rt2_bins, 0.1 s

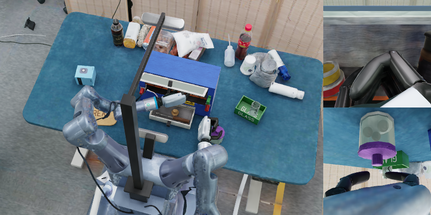R 323 -243 97, 51 -64 -58, 78 62 1, 27, tips -2 95 117, -15 119 145, -20 78 90, -37 80 83, -54 81 72. L 465 -27 167, 98 -3 -18, -3 -100 0, 37, tips 1 93 126, 19 123 150, 19 79 82, 36 83 73, 54 83 67. Camera -562 -215 1787, 47 13 -87, 26 -96 0

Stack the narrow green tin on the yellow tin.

0 128 128 128 128 128 128 176 128 128 128 128 128 128 128 128 128 128 128 128 128 128 128 128 128 134 128 128 128 205 128 128 128 128 128 128 128 128 128 128 128 128 128 128 128
